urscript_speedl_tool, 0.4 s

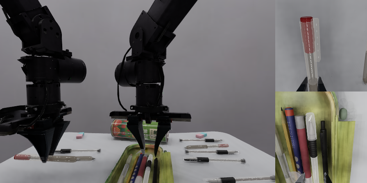R 24 137 316, -1 100 0, 98 1 -20, 22. L -183 134 294, 1 100 1, 11 -1 99, 10. Camera 190, 0 3 100, 100 1 0

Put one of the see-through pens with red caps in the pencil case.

speedl(in_tool([0.016, 0.194, -0.013, 0.01, -0.01, 1.41]), a=5) # right
rq_move(189) # right
speedl(in_tool([-0.171, 0.060, -0.018, 0.00, 0.01, 1.79]), a=5) # left
rq_move(254) # left
